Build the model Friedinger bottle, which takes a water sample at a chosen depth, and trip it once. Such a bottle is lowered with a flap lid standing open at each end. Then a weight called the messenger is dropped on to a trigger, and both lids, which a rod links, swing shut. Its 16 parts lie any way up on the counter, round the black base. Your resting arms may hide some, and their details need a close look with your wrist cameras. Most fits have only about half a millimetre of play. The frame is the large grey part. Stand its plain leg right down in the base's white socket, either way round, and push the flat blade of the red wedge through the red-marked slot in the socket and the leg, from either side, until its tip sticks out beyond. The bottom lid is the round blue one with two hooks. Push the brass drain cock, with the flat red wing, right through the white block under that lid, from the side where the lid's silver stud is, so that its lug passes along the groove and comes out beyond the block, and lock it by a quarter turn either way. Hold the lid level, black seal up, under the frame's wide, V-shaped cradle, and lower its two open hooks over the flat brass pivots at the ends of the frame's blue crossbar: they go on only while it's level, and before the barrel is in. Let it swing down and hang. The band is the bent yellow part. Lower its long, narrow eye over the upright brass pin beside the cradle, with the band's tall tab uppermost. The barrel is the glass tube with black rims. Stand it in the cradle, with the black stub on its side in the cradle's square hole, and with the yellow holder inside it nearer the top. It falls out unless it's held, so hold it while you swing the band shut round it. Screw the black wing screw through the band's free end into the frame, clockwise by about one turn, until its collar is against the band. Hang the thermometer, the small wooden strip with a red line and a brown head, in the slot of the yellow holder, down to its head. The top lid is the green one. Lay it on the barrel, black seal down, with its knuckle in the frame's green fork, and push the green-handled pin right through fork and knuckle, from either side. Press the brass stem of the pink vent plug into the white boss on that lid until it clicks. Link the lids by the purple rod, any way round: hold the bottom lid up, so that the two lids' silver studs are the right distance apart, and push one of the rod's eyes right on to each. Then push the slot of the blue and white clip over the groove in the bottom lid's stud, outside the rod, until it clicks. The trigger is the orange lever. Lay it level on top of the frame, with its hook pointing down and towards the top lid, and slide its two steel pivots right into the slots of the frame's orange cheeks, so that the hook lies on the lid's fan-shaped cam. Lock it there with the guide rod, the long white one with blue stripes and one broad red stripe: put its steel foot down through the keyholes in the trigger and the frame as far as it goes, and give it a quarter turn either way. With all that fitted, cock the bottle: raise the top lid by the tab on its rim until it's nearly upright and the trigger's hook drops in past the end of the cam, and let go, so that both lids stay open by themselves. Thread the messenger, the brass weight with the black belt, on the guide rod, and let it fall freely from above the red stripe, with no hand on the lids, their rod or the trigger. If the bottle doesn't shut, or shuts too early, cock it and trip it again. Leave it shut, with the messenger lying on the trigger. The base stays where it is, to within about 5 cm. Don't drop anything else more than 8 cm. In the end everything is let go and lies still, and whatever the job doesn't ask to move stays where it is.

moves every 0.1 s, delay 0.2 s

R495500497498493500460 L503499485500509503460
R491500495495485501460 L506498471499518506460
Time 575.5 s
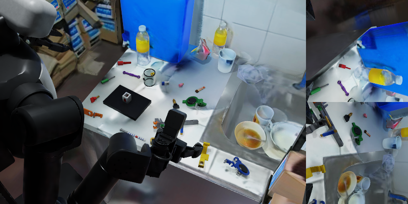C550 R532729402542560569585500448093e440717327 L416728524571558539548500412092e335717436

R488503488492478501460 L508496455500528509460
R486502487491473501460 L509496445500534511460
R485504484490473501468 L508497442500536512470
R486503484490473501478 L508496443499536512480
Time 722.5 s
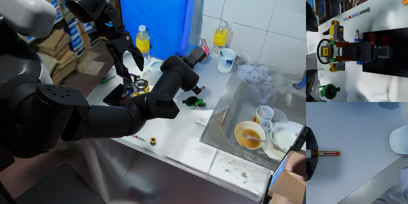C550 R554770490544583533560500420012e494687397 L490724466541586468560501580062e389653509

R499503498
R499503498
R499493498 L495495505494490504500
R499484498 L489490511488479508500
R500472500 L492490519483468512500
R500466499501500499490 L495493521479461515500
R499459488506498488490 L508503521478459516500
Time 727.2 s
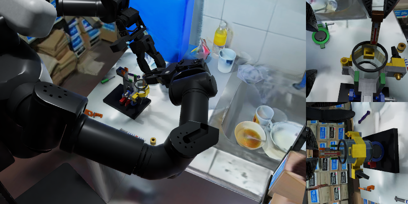C550 R495717462433556548441498419012e516670347 L510737479543581461431557544062e404669499

R498499501
hold
hold
hold
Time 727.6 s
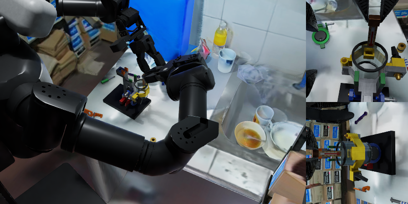C550 R495718462434559547441499419012e516669349 L510737479543581461431557544062e404669499

R500502500
R500504500501501500490
R500507499
R500510498
R501509499
R501506499501501499490
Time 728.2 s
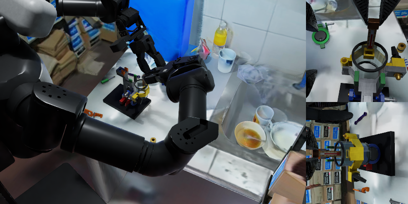C550 R495719462434558548441499419012e516670349 L510737479543581461431557544062e404669499

R500505500
R499505498
R500506499
R500507499
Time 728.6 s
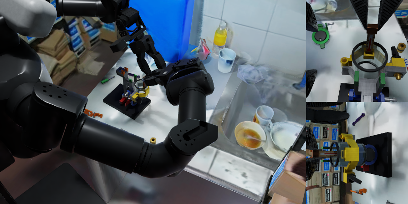C550 R495722462435558549440501420012e516671348 L510737479543581461431557544062e404669499

R500507500
R500507500
R500506500
R500505499
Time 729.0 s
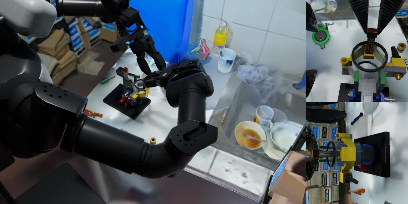C550 R495723462435558549441501420012e516671348 L510737479543581461431557544062e404669499

R500504499
R500503500
hold
hold
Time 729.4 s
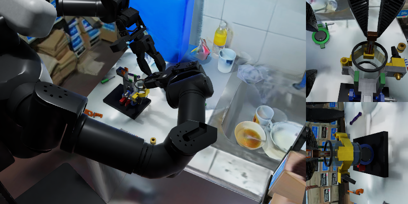C550 R495724462435558549440501420012e515672348 L510737479543581461431557544062e404669499

hold
R500505500500500501490
R501508500
R501507499
R500504499500500501490
R500504499
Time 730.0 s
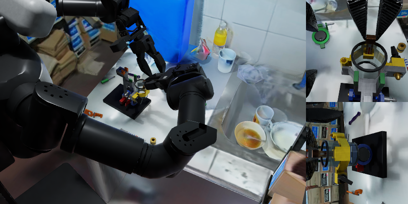C550 R495726462434558549440500420012e515673349 L510737479543581461431557544062e404669499

R500504499
R500503499
R500503500500500501490
R500502500
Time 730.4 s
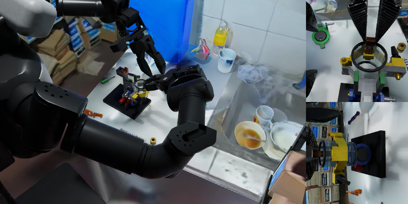C550 R495727462434557549440500420012e515673349 L510737479543581461431557544062e404669499

hold
hold
hold
R500500499500500500514
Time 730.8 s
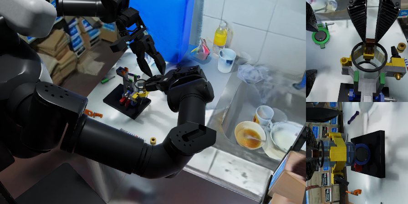C550 R496728462434557549440500420012e515674349 L510737479543581461431557544062e404669499

R500500499500500500514
R500500499500500500512
R501500500500500500505
R507494495
R513489491
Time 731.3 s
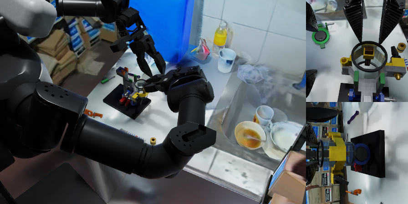C550 R496728462434557549440500420024e515673349 L510737479543581461431557544062e404669499

R523485489500503500500
R529484488500505500500
R540504492495518500500
R547522498490530501500
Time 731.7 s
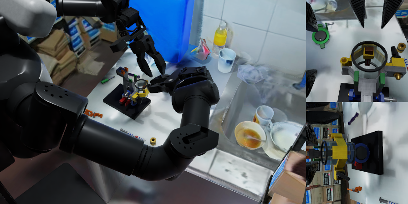C550 R501725458434556550439498421024e515672346 L510737479543581461431557544062e404669499

R545531497489533502500
R544531499489533502500
R545531498489533503500
R545530499490533503500
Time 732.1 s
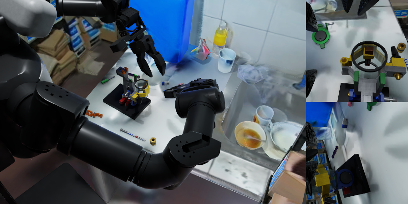C550 R523736457462565566409487461024e515670340 L510737479543581461431557544062e404669499

R546531499489533502500
R545531500489533502500
R534521502493525502500
R522514501496516502500
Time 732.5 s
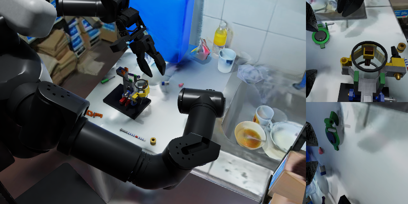C550 R541748456490574567402481506024e514672341 L510737479543581461431557544062e404669499

R511506501498508501500
R502501501
hold
hold
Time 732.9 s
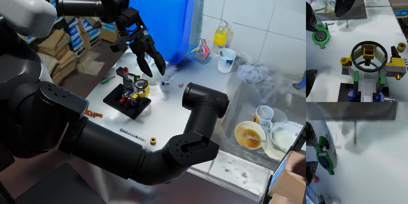C550 R548753456501578563406480527024e514676346 L510737479543581461431557544062e404669499

hold
R501510511
R501521522500501499500
R498522521
R499517515
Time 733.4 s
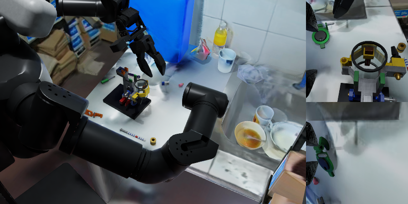C550 R549757460502578563406481527024e513677349 L510737479543581461431557544062e404669499

R501511507
R500506505
R502502503500500500476
R500501502500500500476
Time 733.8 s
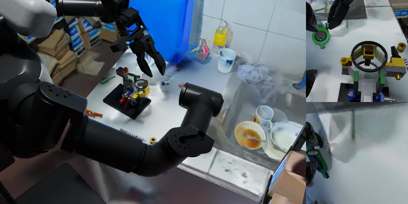C550 R549762464503578563406481528024e512680355 L510737479543581461431557544062e404669499

R501499501500500499483
R501499501500499499489
R500499501500499500489
R501499501500500500489
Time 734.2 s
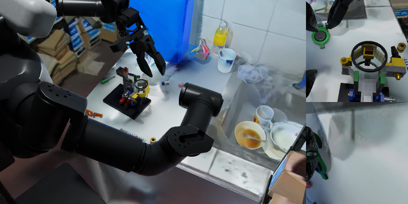C550 R549763464503578563406481527012e512680355 L510737479543581461431557544062e404669499

hold
hold
R500499501500500500514
R500499500500500500506
R500500498
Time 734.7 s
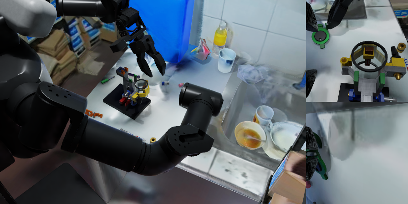C550 R549763464503578563406481527013e512680355 L510737479543581461431557544062e404669499

R500500497
R500501497500500499482
R500501498500500499482
R500500499500500500489
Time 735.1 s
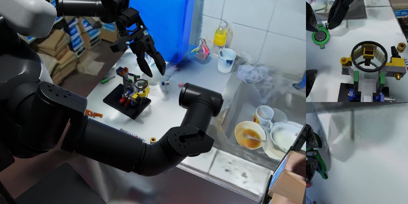C550 R548762464503578563406482527012e512680355 L510737479543581461431557544062e404669499

R501500499500500500494
R501500499500500500494
R501500499500500500494
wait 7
R500491500 L492495506500501495462
R500482500 L483490513501502490462
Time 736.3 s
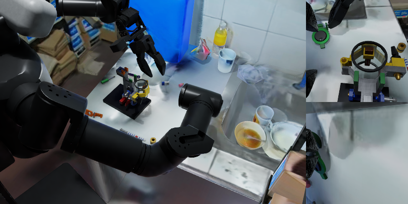C550 R548763463503578563405482527007e512680354 L510737479543581461431557544062e400669500

R501468503501501501494 L472483522501502485471
R500461504501501502494 L468478523501504480489
R488464511502509516494 L464477526502504479500
R475470518503516530494 L463477526502504480500
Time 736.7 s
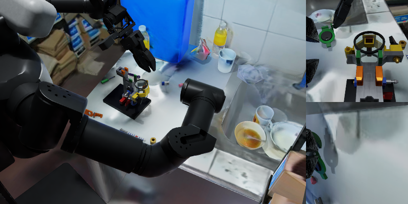C550 R548754463501578562406479528007e513678355 L501731486558571460447570548025e385670506

R469473523503519537494 L464477526501504480500
R470474522502521538494 L464478526501504480500
R470475522503522539494 L464479526502504481500
R467479519503521540494 L464478526502503481500e459501495
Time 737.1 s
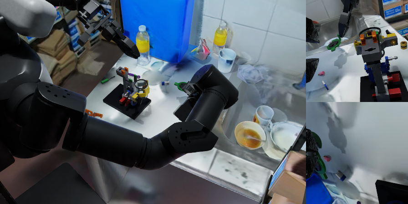C550 R535742470481572567438438549007e512679360 L487722497574551457474582552024e364669510

R466482517501521540494 L473483520501502485500e471502495
R465482518501520541494 L482489514500501490500
R461482517502519541494 L493494506500501495500
R460483516502519540494 L498498502
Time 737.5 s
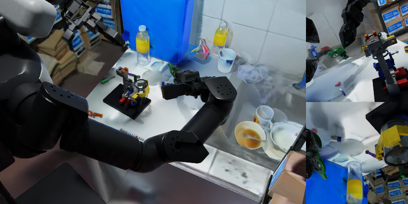C550 R523732479467553578501417556007e506689360 L475715505582534454495584553024e351669509

R458481515503518539494e463540475
R459480516503519539494e458539479
R459476517503520540494
R460475516503519540494
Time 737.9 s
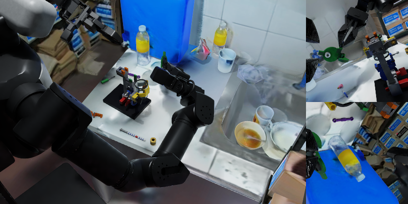C550 R512726485468533589556431546007e495702352 L475715506582534454495584554024e350669509

R459474516504519540494
R461475517504519540494
R469479512503514530494
R479483508503509519494
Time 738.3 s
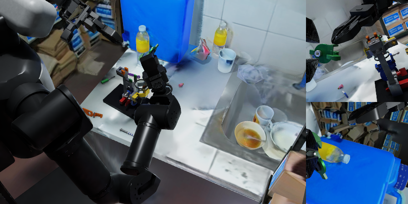C550 R496716494486513598597483516007e476715349 L475715506582534454495584554024e350669509

R492489504502505509494
R496495501501501503494
R500497500
R500497500
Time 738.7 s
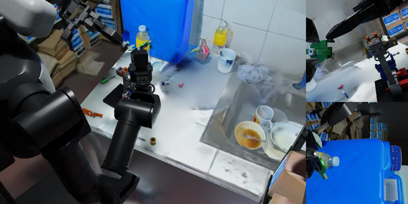C550 R491713496493510599600500507007e465719351 L475714506582534454496584554024e350669509

R499497500
R499497500
R499497500
R499497500
R500497500
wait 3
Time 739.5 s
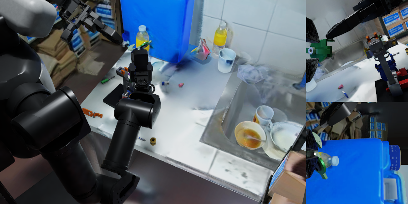C550 R491713496493509599600500507007e465719351 L475714506582534454496584554024e351669509

hold
L509505495
L519510489500501498500
L520510487
L516510489
L511507495
L506505497
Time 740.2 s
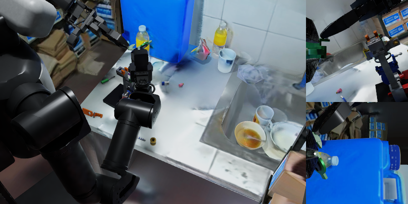C550 R491712496493509599600500507007e465719351 L481717502582532453498584554024e354672509

L502504499500499501476
L501503500500499501476
L500502500500500500485
L499501499500500500491
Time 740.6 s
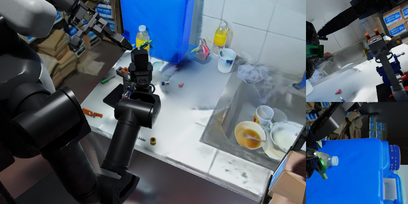C550 R491712496493509599600500507007e465719351 L484718501583532454497584554013e356673508

L499501499500500500491
L499502499500500501491
L499502500
L499501500
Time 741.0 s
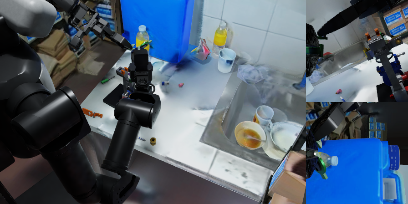C550 R491712496493509599600500507007e465719351 L484718501583532454497584553010e356673508

R499500500500500500514
R500500500500500500509
R500500500500500500507
Re511496495
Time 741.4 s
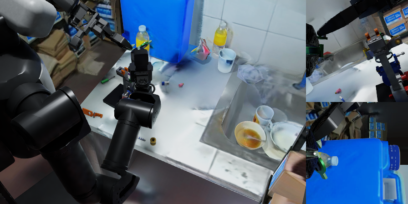C550 R491712496493509599600500507014e466719351 L484718500582533454497585553010e356673508

R500500493e512495488
R501502486
R501501478
R503501471
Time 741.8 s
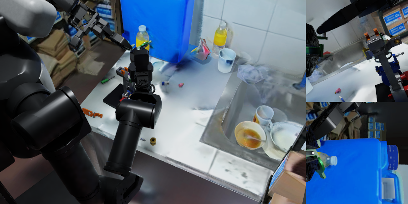C550 R491711494493508599600500507015e468718348 L484718500582533454497584553010e356673508

R503502475
R503502482
R505497482493495500500 L489492499507506501491
R508493478486491500500 L478484498514511502491
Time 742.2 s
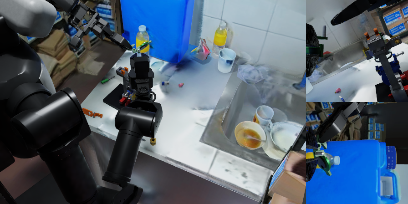C550 R492711485493508599600500507015e471716340 L484718500582533454496584554010e356671509

R518482473481487499500 L474472494521517502491
R519481468476483499500 L472471487526521504491
R526482467475483497500 L485477470528523504491
R525488467475483498500 L497487455529524503491
